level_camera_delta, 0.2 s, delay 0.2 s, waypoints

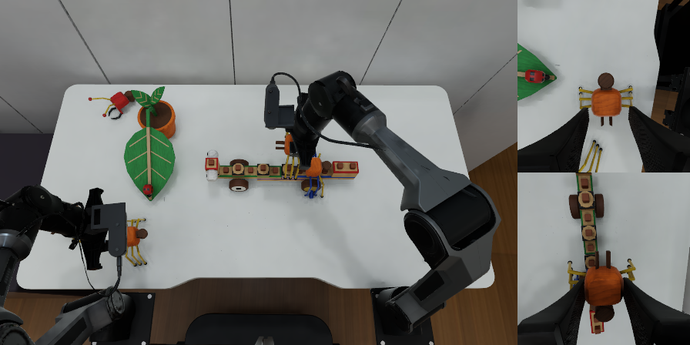R 88 665 345, -15 98 9, 5 -8 100, 43. L -304 731 154, 26 97 5, 15 1 -99, 46. Camera 854, 1 93 38, 100 -1 0

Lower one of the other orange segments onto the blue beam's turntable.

R494524486499500500457 L500500500500500500501
